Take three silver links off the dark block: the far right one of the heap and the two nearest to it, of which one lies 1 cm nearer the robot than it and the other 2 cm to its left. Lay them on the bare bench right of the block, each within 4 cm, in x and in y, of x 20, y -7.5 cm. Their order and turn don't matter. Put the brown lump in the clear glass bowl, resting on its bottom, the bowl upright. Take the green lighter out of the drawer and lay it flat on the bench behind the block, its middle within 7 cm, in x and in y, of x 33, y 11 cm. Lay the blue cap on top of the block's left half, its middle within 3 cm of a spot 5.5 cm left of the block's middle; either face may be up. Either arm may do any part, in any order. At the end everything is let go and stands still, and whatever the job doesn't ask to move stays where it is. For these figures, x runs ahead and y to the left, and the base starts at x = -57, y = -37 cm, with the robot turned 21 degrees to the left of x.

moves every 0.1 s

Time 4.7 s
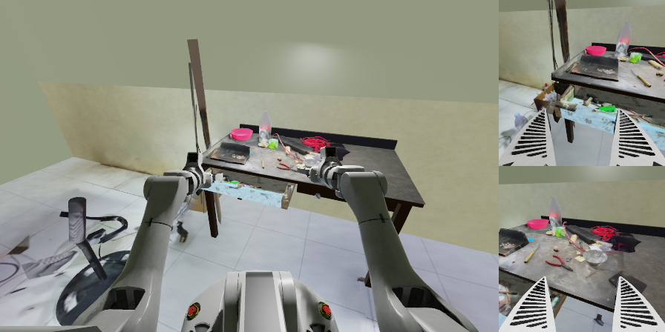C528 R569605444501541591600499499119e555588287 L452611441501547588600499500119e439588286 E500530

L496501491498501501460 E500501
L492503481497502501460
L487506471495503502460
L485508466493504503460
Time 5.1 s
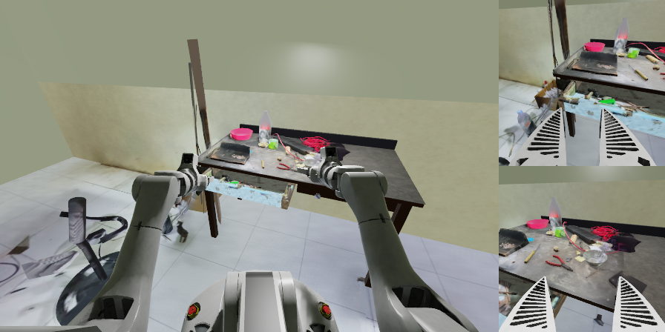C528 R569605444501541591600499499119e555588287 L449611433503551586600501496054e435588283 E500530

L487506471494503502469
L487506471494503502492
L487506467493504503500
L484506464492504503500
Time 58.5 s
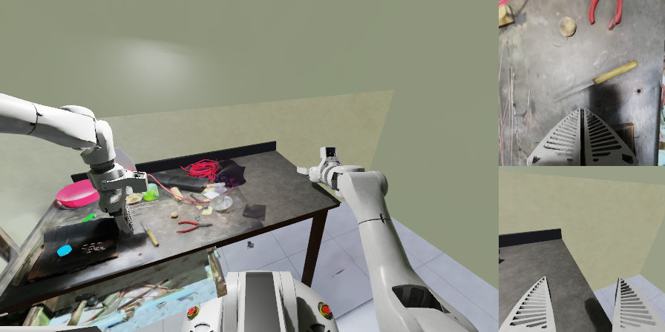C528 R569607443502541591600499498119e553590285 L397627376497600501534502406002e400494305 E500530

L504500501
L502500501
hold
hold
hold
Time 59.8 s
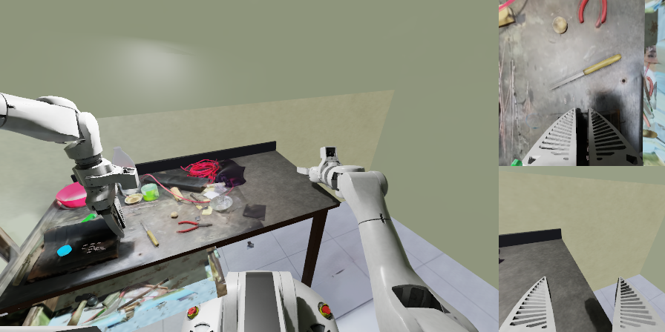C528 R569607443502541591600499498119e553590285 L393621369498600501533502406020e395490297 E500530

L479497486
L484497489501502500500
L488497493
L490499495
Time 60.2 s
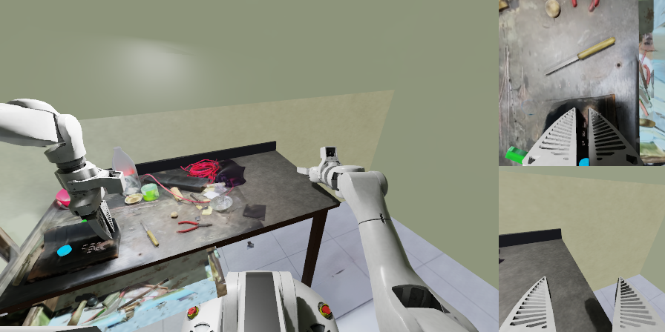C528 R569607443502541591600499498119e553590285 L388620365498600502532502405020e391491291 E500530

L490502495
L491502494
L492501495
L493501496
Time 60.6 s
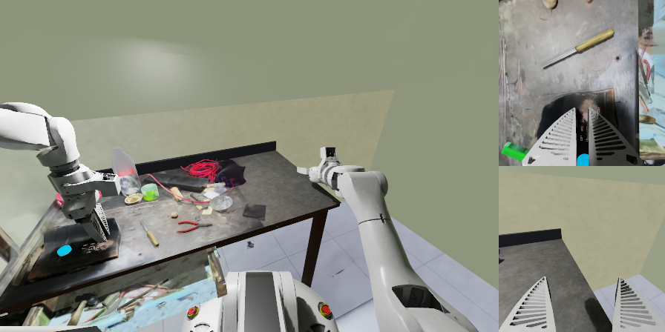C528 R569607443502541591600499498119e553590285 L385621363498600502532503405020e389492289 E500530

L493502496
L492502496501501501500
L493501497
L497499499
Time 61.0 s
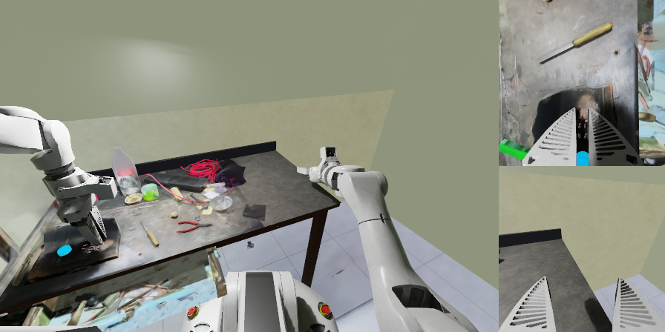C528 R569607443502541591600499498119e553590285 L383622362498600503531503405020e388493287 E500530

L498499500
L497499500
L497499501
L497500501
L497500500
L497500500
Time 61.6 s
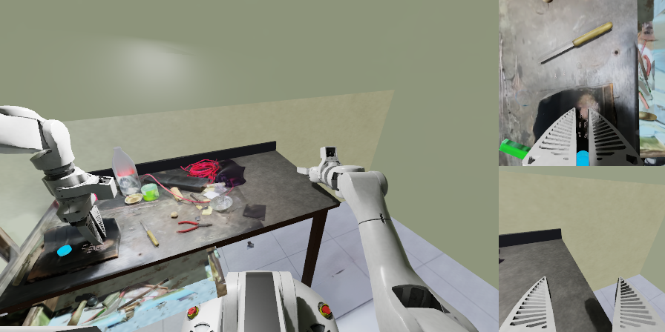C528 R569607443502541591600499498119e553590285 L383622362498600503531504405020e388493287 E500530

hold
hold
hold
L499503500500500500491
L499505501500500500491
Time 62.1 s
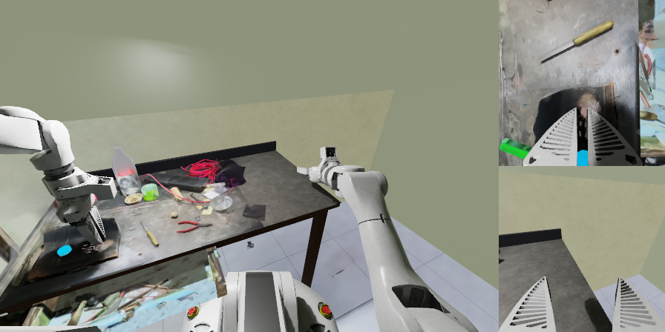C528 R569607443502541591600499498119e553590285 L382623362498600503531504405013e388493287 E500530

L500505501500500500495
L501504500
L502504500
L502503500
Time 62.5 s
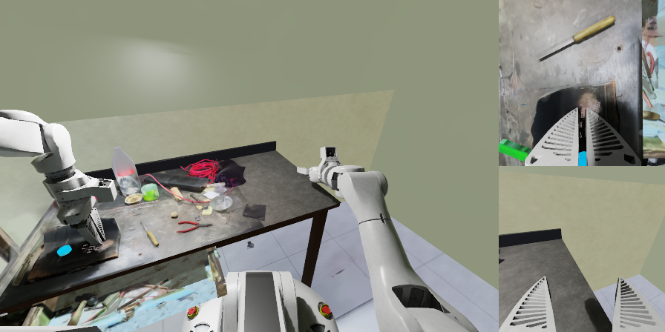C528 R569607443502541591600499498119e553590285 L382624362497600503531504405010e388493288 E500530

L502502500
L502501501
L502501501
L502501501
L502501500
L502501500
L502501501
L502501501
L502501501
L502501501
L502501501
L502501501
L502501501
L502501501500500499495
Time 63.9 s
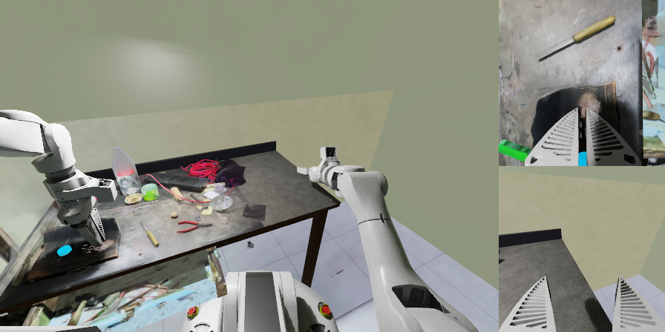C528 R569607443502541591600499498119e553590285 L382624362497600503531504405008e388493288 E500530

L502500500500500499495
L502500501500500500495
L503500500
L502500500
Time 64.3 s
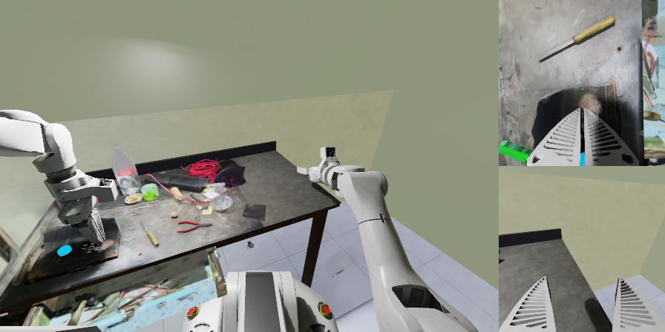C528 R569607443502541591600499498119e553590285 L382624362497600503530504405002e388493288 E500530

hold
L501500499500499500504
hold
L502492501
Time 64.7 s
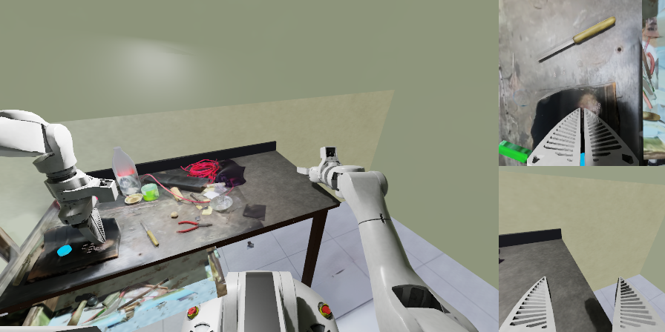C528 R569607443502541591600499498119e553590285 L382624362497600503531504405002e388493289 E500530

L504483503
L514486512
L524492520
L517499513501501501500
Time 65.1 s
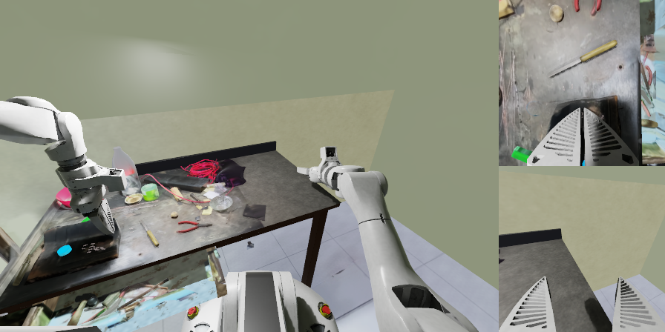C528 R569607442502541591600499498119e553590285 L389619368498600504531505405002e391490292 E500530

L513503513
L519502522
L518502523501500501500
L507505520
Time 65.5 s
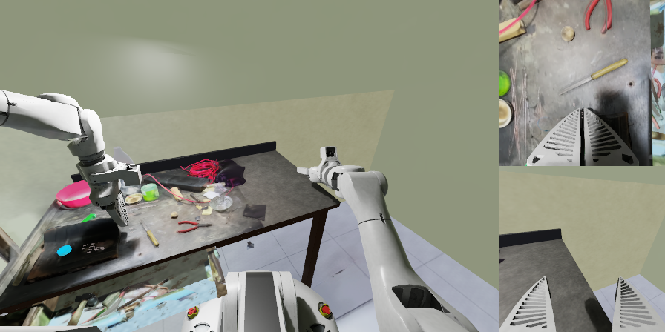C528 R569607443502541591600499498119e553590285 L396619376497600506531506405002e396490299 E500530

L500505520
L499505518
L500510509
L501512503500500501500
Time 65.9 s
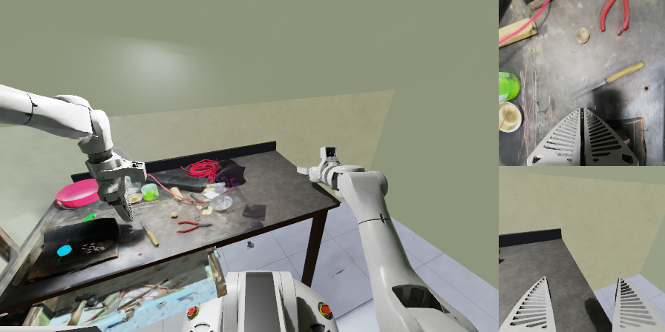C528 R569607443502541591600499498119e553590285 L395621382497600506531506405002e401492305 E500530

L501512501
L501509501
L499508501
L499507502
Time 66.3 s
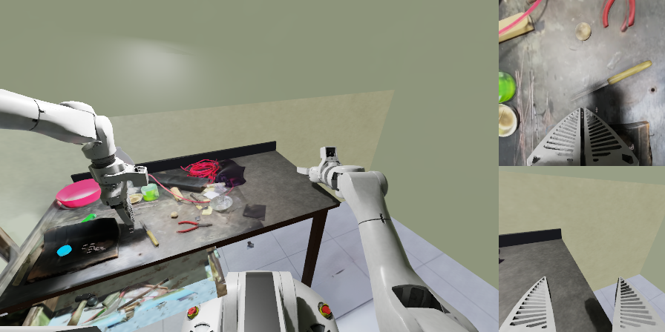C528 R569607443502541591600499498119e553590285 L395625383496600506531507405002e401494306 E500530

L500507503
L501507503
L501505501
L501502500
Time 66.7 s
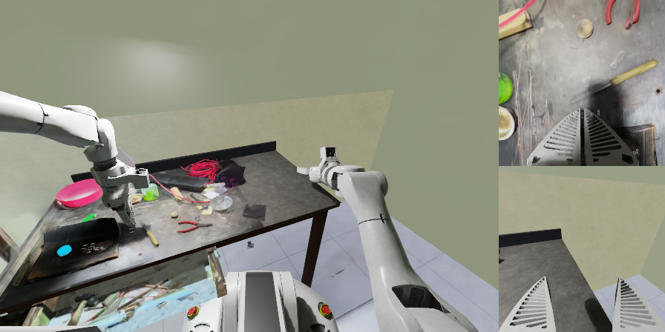C528 R569607443502541591600499498119e553590285 L395627383496600506531507405002e402496307 E500530

hold
hold
L501499501501501500540
L501499501500500500540
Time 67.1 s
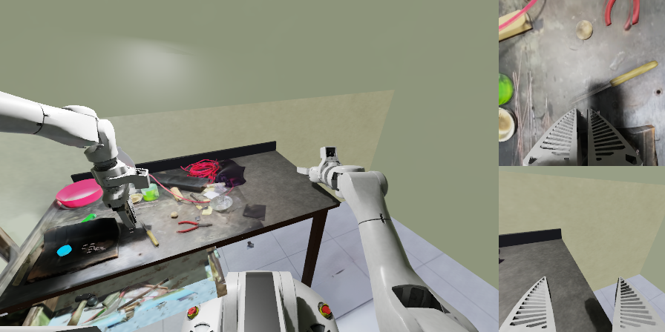C528 R569607443502541591600499498119e553590285 L396627383496600506531507405026e402495307 E500530

L501488501500500500528
L502478501500500500508
L511474504501502500500
L519475507502503501500
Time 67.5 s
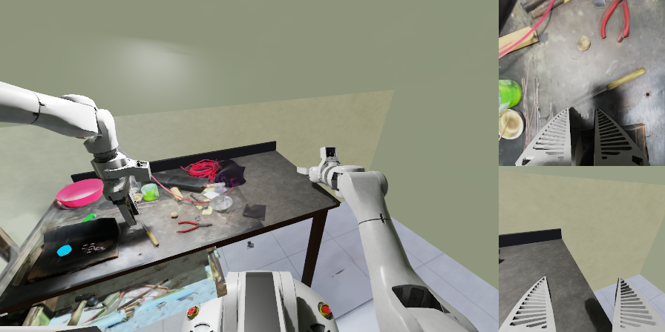C528 R569607443502541591600499498119e553590285 L399621384497600506530507405043e402492306 E500530

L527484509502503501500
L532492511502504501500
L533497509501504500500
L534499508501504500500
